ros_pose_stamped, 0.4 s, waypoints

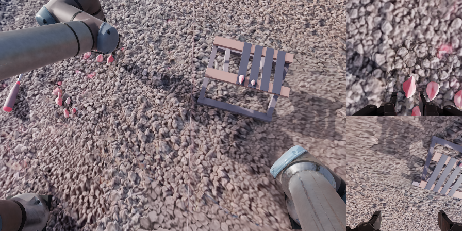R 380 -539 418, 47 2 -88, -2 100 1, 87. L 622 239 53, 0 0 -100, 6 100 0, 36. Camera 66 -5 764, 34 -2 -94, -3 -100 1
right_pose: {position: {x: 0.3802, y: -0.5388, z: 0.4185}, orientation: {x: -0.006, y: 0.970, z: 0.009, w: 0.244}}
right_gripper: {position: 0.0875}
left_pose: {position: {x: 0.6216, y: 0.2388, z: 0.0534}, orientation: {x: -0.030, y: -1.000, z: 0.000, w: 0.001}}
left_gripper: {position: 0.0361}

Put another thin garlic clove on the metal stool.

right_gripper: {position: 0.0876}
left_pose: {position: {x: 0.5017, y: 0.2923, z: 0.0714}, orientation: {x: -0.119, y: -0.993, z: 0.001, w: 0.000}}
